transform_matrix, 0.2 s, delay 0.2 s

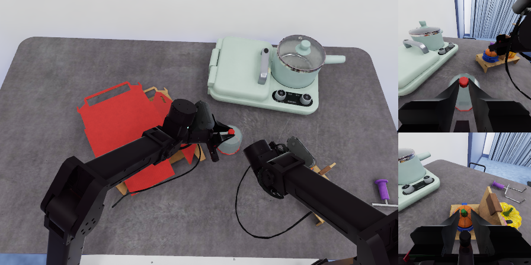R 307 -320 107, 43 -73 -53, -86 -51 0, 25. L 396 -117 117, 22 -89 -40, -97 -24 0, 19. Camera 0 2 850, 48 -4 -88, -2 -100 3
right matrix: 0.278 -0.858 0.433 0.307 -0.455 -0.514 -0.727 -0.320 0.846 0.005 -0.533 0.107; gripper: 0.025
left matrix: 0.092 -0.971 0.220 0.396 -0.385 -0.239 -0.891 -0.117 0.918 -0.003 -0.396 0.117; gripper: 0.019

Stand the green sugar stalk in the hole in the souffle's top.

right matrix: 0.277 -0.858 0.433 0.304 -0.455 -0.514 -0.727 -0.317 0.846 0.005 -0.533 0.112; gripper: 0.026
left gripper: 0.000
